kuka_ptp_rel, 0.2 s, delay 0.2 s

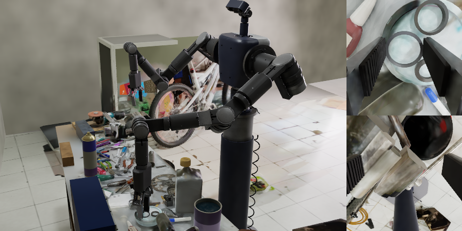R joints -53 67 94 -103 26 145 48, 447 -429 188, -7 1 -100, -72 -70 5, 75. L joints -148 -80 126 -35 -36 86 34, 674 477 57, 0 0 -100, -71 -70 0, 40. Camera 994 1675 901, -32 -88 -34, -94 35 0

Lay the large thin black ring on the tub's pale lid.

L: PTP_REL {A1 0.24, A2 -0.11, A3 0.09, A4 -0.21, A5 0.42, A6 -0.18, A7 -0.51}
L: GRIP(52.9)
